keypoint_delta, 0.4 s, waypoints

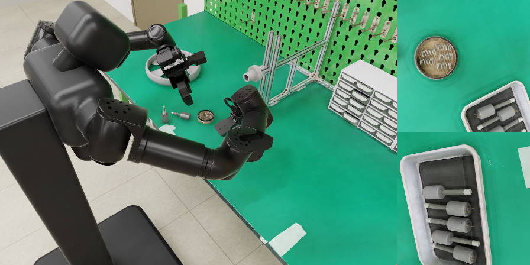R 218 928 968, 25 87 43, -52 -26 81, 60. L -38 912 1118, 37 93 7, 21 -1 -98, 59. Camera 1059, 0 71 71, 100 0 0

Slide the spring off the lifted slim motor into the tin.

done
